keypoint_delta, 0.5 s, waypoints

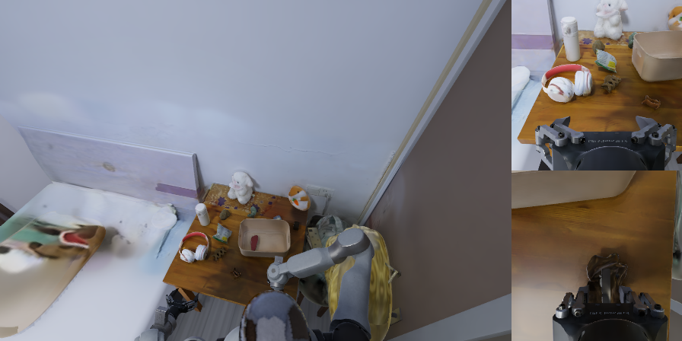R 87 1321 412, 4 99 17, 98 -1 -18, 44. L -338 1161 335, 16 60 78, 98 0 -20, 102. Camera 1343, -1 72 69, 100 2 0

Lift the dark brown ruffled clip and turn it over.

R508444503515496492428501512
